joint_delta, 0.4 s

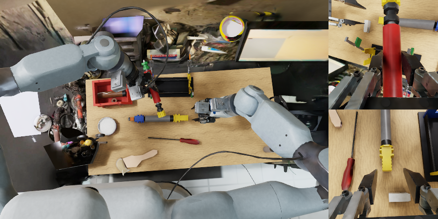R joints 20 10 -95 101 30 4 -42, 308 -289 259, 3 52 -85, 100 -3 1, 42. L joints -24 -72 77 -85 -6 -25 50, 389 -140 362, -24 -46 -86, -11 89 -44, 26. Camera 145 -157 1460, 16 -1 -99, -7 -100 0

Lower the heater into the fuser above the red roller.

R392536556465504514549501 L566463436601322702548474
